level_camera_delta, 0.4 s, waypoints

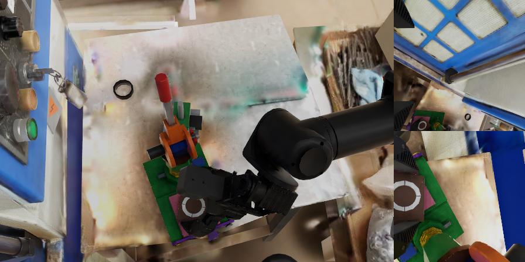R -15 985 227, -50 86 8, 15 0 99, 79. L -209 511 -73, -32 84 44, 81 0 59, 108. Camera 1039, 0 93 37, 100 0 0

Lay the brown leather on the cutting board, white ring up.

R501510497499499500459 L500500500500500500501
